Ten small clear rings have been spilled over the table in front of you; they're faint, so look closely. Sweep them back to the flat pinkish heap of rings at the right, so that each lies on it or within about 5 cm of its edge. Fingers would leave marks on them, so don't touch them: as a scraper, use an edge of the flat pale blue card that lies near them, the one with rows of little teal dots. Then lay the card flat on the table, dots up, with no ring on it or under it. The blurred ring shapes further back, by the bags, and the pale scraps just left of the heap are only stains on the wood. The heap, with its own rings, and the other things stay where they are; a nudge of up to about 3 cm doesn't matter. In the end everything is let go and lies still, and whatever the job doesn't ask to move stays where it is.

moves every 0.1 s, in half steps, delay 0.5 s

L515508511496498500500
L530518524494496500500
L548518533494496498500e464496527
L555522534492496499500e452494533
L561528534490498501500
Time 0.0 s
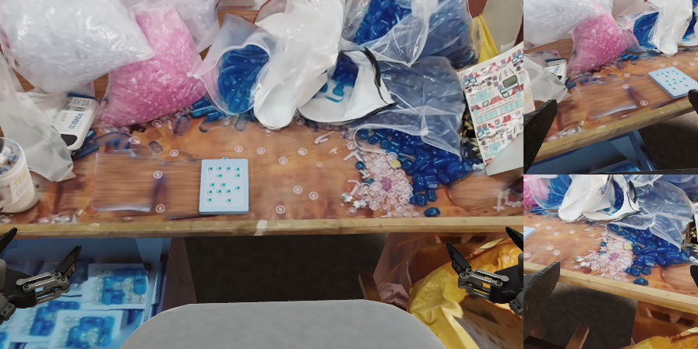C553 R582674359470527591595506529101e598683207 L424673357530525592595499469100e413686204

L561524536490496499500
L559520538492496499500e461508565
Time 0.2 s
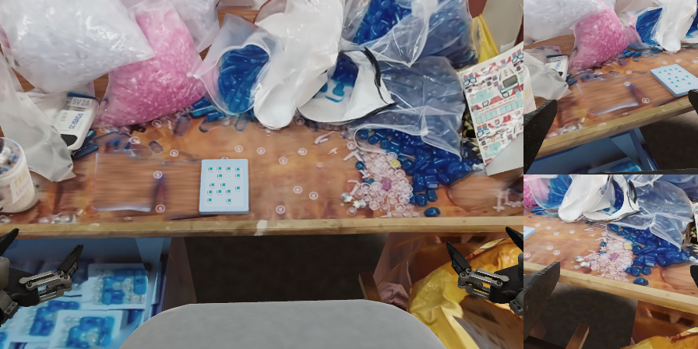C553 R582674359470527591595506529101e598683207 L425674359528527592596499471100e412686205

L561520538492496499500e439490569
L559528536490496499500
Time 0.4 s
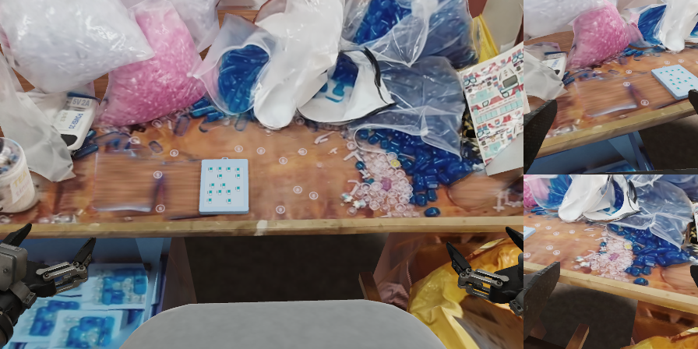C553 R582674359470527591595506529101e598683207 L428677363525529592597498474100e409686208

L559528536490498499500
L557526536490496501500e464498591
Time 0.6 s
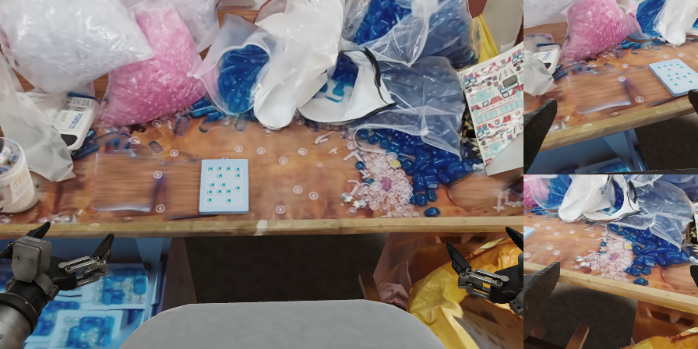C553 R582674359470527591595506529101e598683207 L434681367522534591597496478100e405688214

L555526538492496501500e475500594
L557526538492496499500
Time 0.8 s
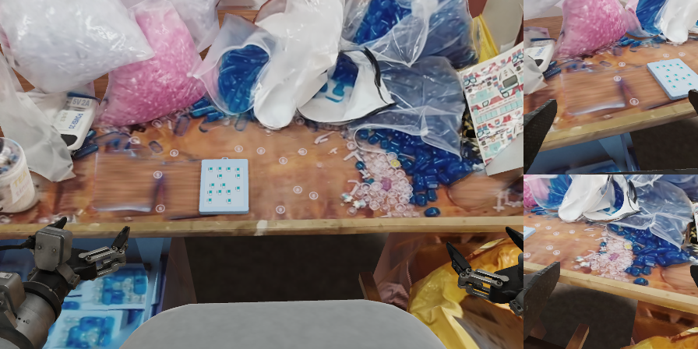C553 R582674359470527591595506529101e598683207 L440683371520537591598495481100e401688222

L553528538490496501500
L557524538490496499500e509510596
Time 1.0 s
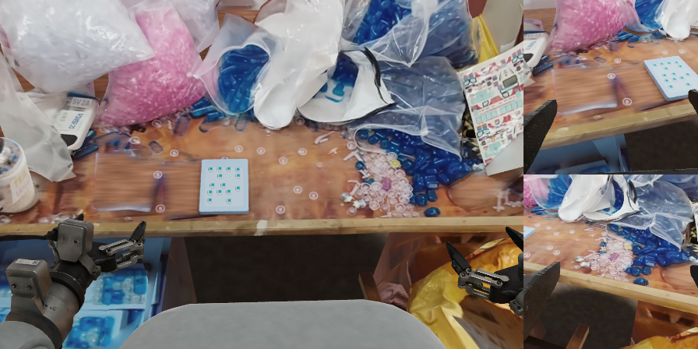C553 R582674359470527591595506529101e598683207 L444685374519539590598494482100e397688228

L553524540492494501500e517510593
L553526540492494501500
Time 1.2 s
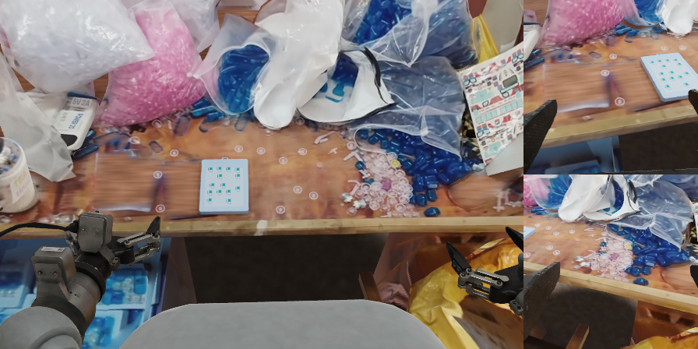C553 R582674359470527591595506529101e598683207 L449688377517542589599493485100e395689237

L555528538490496499500
L553528538490494499500e538510580
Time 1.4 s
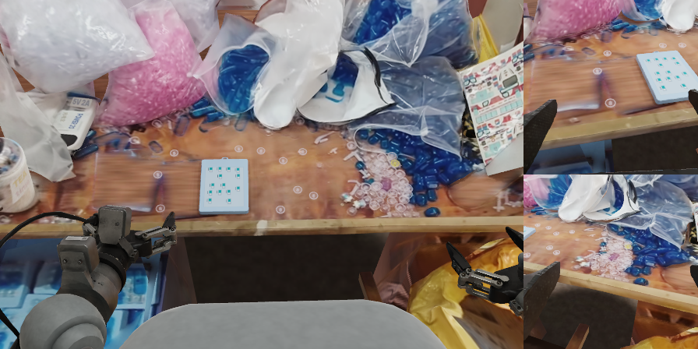C553 R582674359470527591595506529101e598683207 L454691381515545588599492487100e395690246

L549526541490494501500e538504578
L551528538490494501500
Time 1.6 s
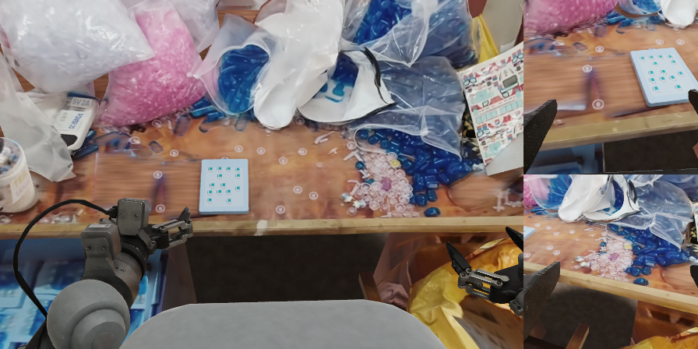C553 R582674359470527591595506529101e598683207 L459693385513549586599492490100e397692255

L547530535490494499500
L532522522494496498500e509488547
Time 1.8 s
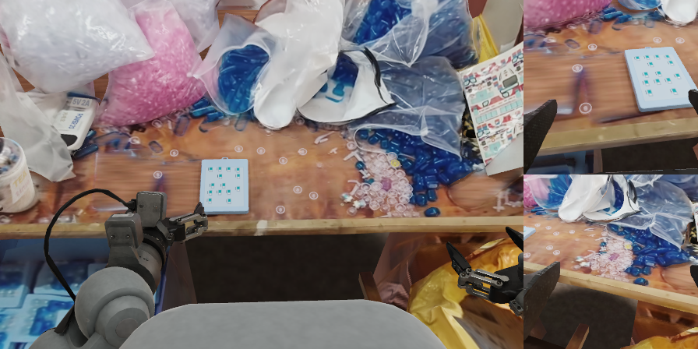C553 R582674359470527591595506529101e598683207 L464696389511551585599491493100e401694263

L521520517e485476541
L517522517498500504500
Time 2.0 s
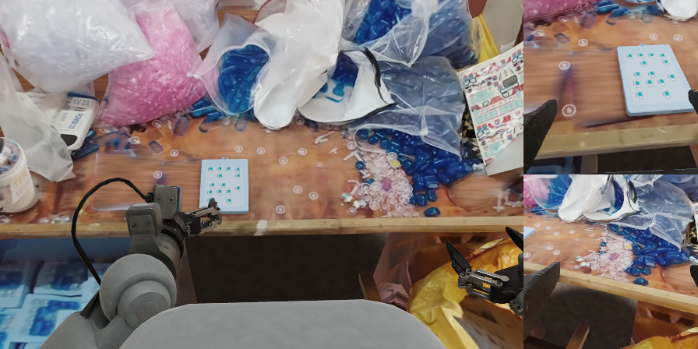C553 R582674359470527591595506529101e598683207 L469699392509555583599491496100e405695271

L521526513
L517518513e490480531
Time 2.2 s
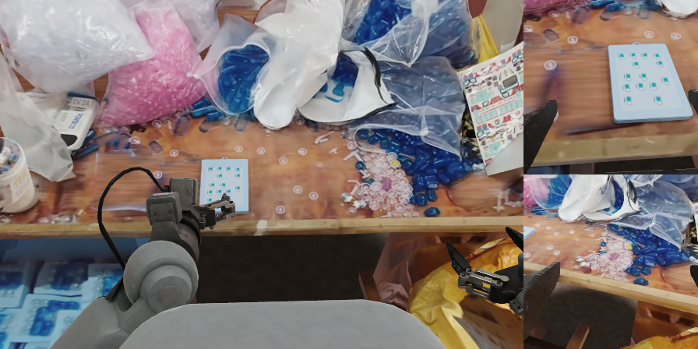C553 R582674359470527591595506529101e598683207 L474702396507558582600490499100e410696277

L511512507498498500500e476470532
L502508506
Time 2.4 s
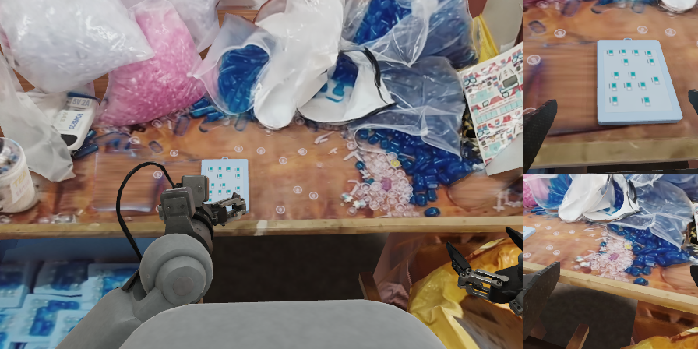C553 R582674359470527591595506529101e598683207 L477704398506559581599489500100e412695282

L506510506
L506514504e483480515
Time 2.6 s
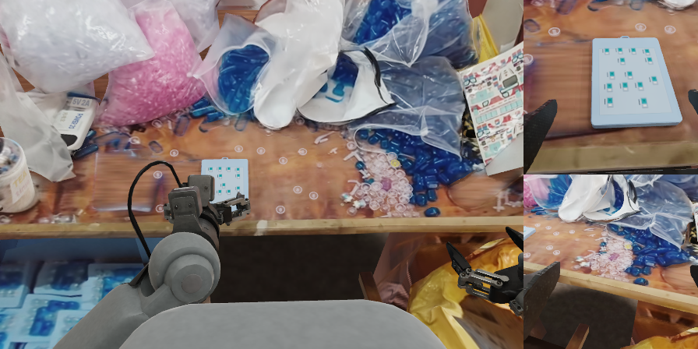C553 R582674359470527591595506529101e598683207 L479706400506560580600490500100e411694284

L508514503e479476520
L504512506
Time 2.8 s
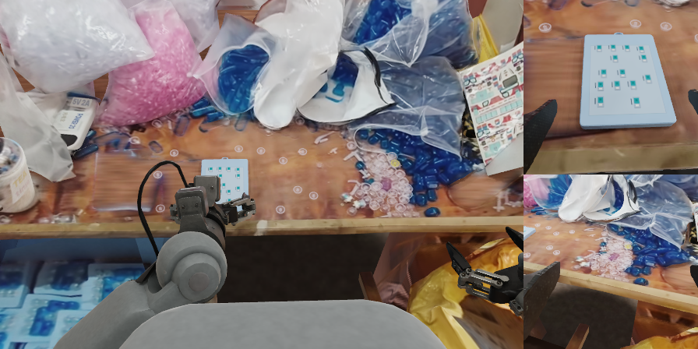C553 R582674359470527591595506529101e598683207 L481708400505560580599490501100e410692287

L504512504
L502506502
